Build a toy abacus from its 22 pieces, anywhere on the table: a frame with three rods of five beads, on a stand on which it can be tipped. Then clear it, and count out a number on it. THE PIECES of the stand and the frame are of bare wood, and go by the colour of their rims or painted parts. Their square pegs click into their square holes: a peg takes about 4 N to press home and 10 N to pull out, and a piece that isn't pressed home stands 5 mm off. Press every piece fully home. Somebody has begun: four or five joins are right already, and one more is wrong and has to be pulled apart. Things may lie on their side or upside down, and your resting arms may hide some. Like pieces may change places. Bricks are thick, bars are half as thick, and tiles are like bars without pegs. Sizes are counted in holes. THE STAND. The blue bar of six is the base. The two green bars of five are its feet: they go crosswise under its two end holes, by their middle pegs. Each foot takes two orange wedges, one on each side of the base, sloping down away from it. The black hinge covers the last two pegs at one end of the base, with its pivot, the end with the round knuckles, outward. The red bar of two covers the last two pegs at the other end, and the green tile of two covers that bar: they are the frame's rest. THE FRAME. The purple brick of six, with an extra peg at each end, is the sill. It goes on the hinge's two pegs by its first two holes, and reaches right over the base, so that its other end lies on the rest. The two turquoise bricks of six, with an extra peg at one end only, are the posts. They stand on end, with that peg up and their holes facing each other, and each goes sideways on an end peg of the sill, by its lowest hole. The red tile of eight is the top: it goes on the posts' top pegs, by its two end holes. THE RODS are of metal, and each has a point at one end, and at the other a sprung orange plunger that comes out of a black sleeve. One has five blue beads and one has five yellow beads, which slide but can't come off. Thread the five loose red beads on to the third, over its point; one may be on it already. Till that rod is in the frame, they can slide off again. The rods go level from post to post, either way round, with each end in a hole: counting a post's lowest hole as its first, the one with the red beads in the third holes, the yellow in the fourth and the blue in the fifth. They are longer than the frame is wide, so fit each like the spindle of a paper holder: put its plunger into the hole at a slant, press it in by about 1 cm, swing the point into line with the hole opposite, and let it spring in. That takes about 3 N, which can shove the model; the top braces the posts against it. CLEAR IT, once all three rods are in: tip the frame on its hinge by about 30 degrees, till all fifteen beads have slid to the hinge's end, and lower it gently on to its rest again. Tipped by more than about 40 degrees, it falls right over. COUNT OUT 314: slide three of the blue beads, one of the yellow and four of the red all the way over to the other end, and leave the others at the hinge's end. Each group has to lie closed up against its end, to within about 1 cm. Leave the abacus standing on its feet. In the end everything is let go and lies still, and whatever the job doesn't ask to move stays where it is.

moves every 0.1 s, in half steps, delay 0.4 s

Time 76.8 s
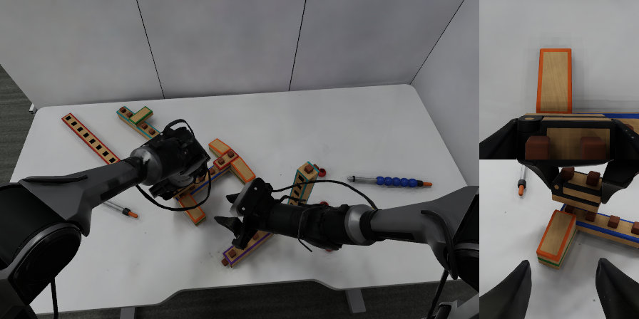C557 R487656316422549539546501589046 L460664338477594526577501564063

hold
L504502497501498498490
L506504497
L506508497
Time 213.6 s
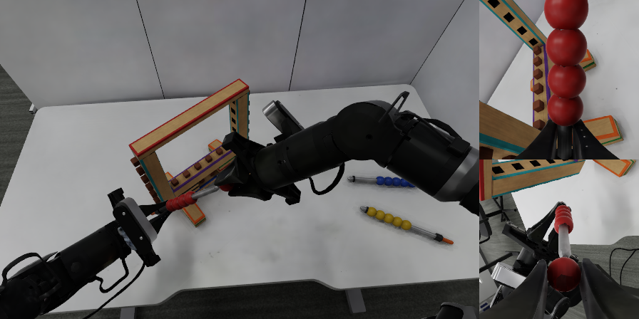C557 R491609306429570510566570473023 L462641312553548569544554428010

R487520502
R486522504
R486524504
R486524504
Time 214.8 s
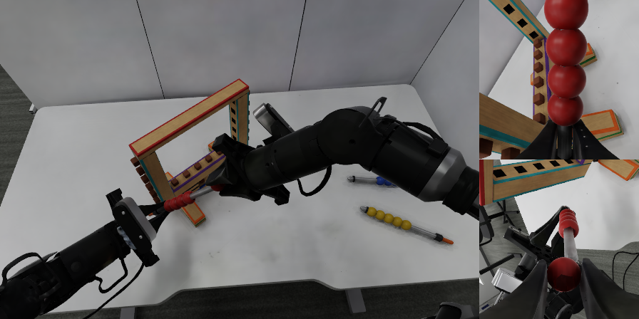C557 R488611307429569511565571474023 L460642312552550570545554429010

R497508501 L504498497
R513502498496500495490 L503498499
R526498494495500493490 L503498499
R533488494495500493490
R540480495496500495490
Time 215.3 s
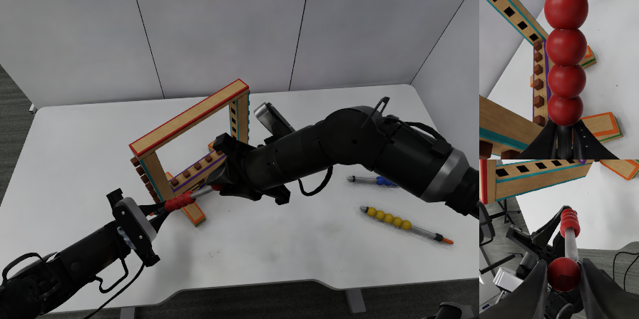C557 R488610307428569512565572474023 L461642312552549570545553429010

R525488500 L494502503
R511496501 L488508505495494504491
R503496502 L486510504495494504491
R503496502 L486508504495494504491
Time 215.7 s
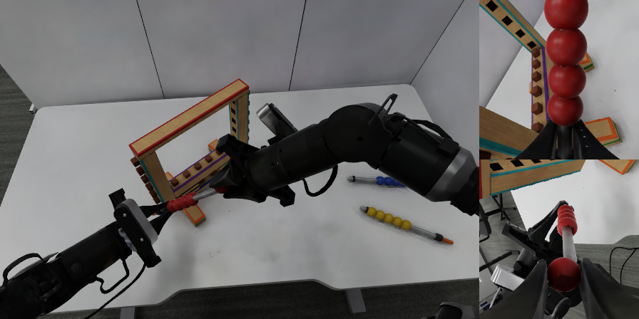C557 R490609305430571509566570473023 L463640312555547569543555428010

R503496502 L489506503
R503496502 L494502503
R503496502 L496500503
R503496502
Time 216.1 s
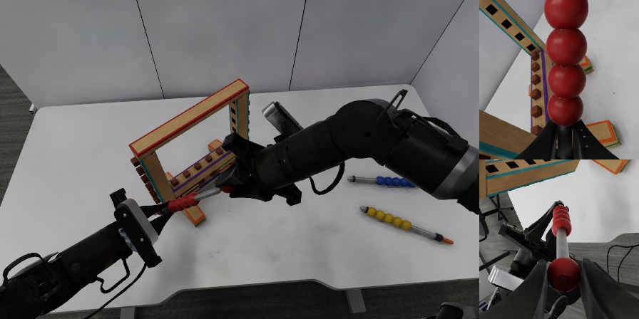C557 R492609305430571508567569472023 L463640311555547569543554428010

R503496502
R503496502
R503496502
R502496501
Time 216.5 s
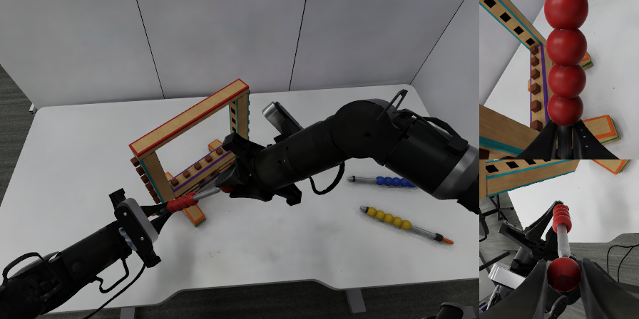C557 R492609305430571508567569472023 L462641312554549569543554428010

R502496501
hold
hold
hold
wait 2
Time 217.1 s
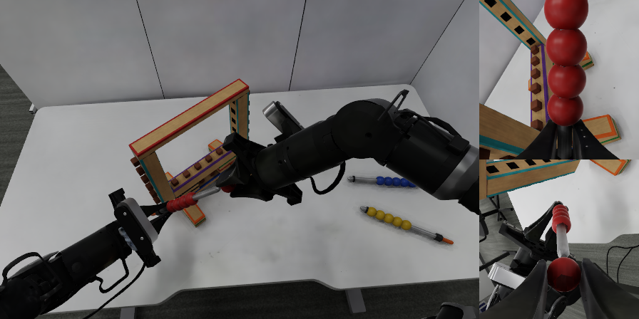C557 R492609305431571509567569472023 L462641312554549569543554428010

R501502498
R501506498500502500490
R499508497
R498512499
R496512500
R493512501
R493512501
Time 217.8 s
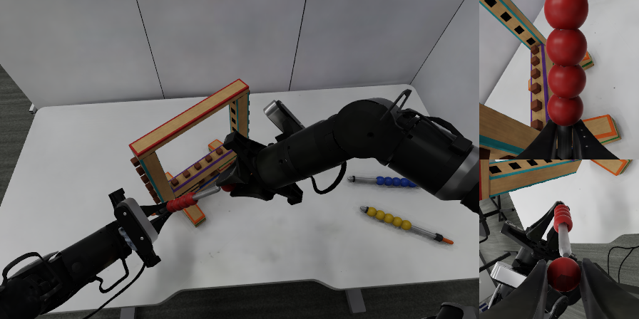C557 R492608305430571509567569472023 L462641312554549569543554428010

R493512501
R491516500
R489516499
R489520499
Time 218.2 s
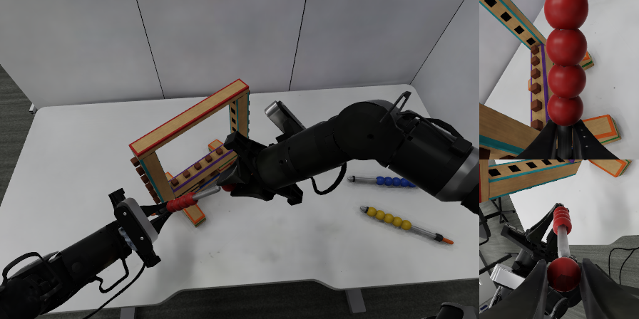C557 R492609306430571510566569472023 L462641312554549569543554428010

R488522500
R486524501
R486524501
R483526502
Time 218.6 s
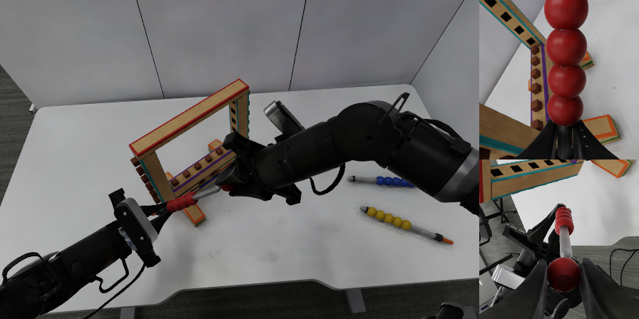C557 R492609306430570511566570472023 L462641312554549569543554428010

R483526502
R484524500
R484524500
R484524500
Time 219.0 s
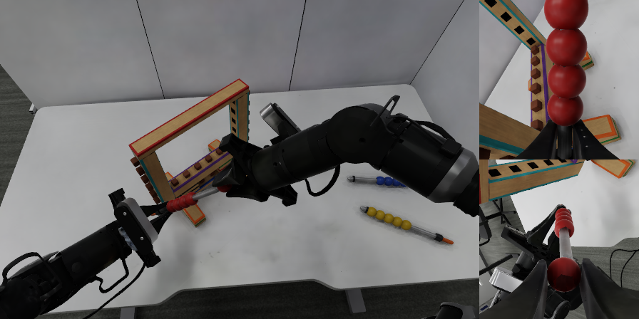C557 R490610306430571511566570472023 L462641312554549569543554428010

R483524502
R481524501
R481524501
R481524501
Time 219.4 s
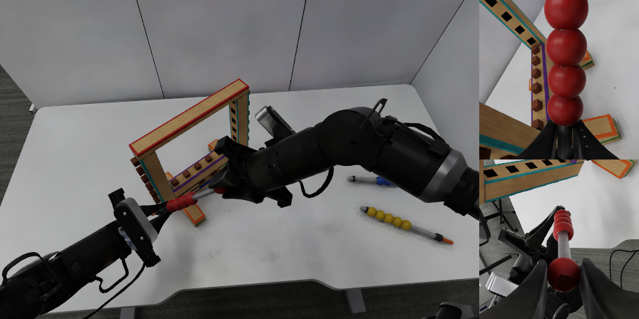C557 R489612306430571510566569472023 L462641312553549569544554428010

R487520499
R491516500
R494512499
R494512499
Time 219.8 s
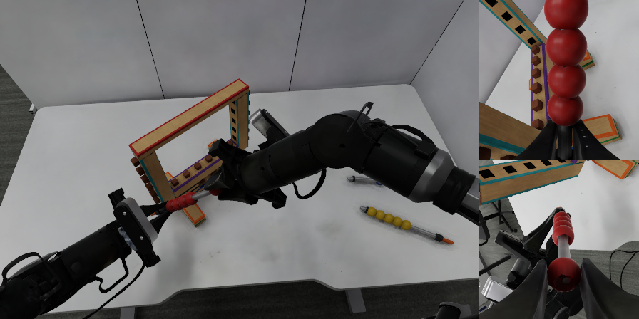C557 R487614306430571510566569472023 L462641312553549569544554428010

R494512499
R494512499
R494510499
R497508498
R498504499
hold
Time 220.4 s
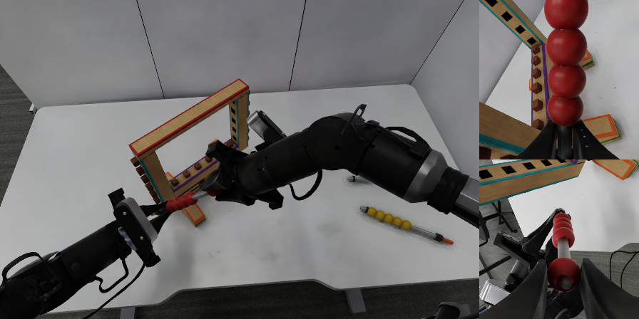C557 R486615307430571510566569472023 L462641312553549569544554428010

hold
hold
R501500498500500500516
R500500500500500500516
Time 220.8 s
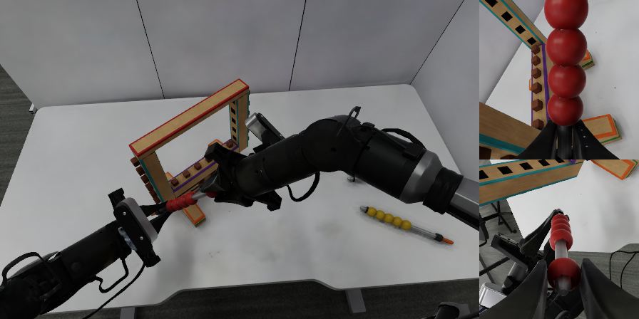C557 R485616307431571510567569472023 L462641312553549569544554428010

R500500500500500500513
hold
hold
hold
hold
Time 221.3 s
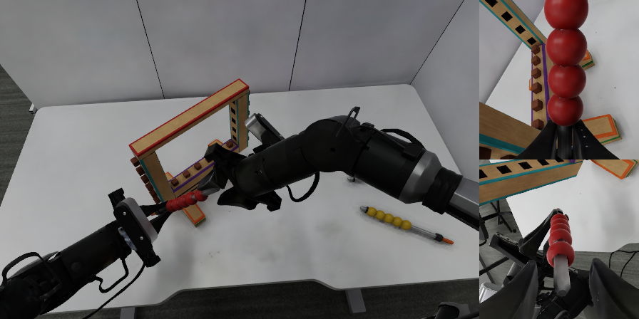C557 R485616307431571510567569472037 L462641312553549569544554428010

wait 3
R516482500
R534466501500502500500
R547440501514498499500
R557418509530494501500
R545400523560490504500
R534392533583486503500
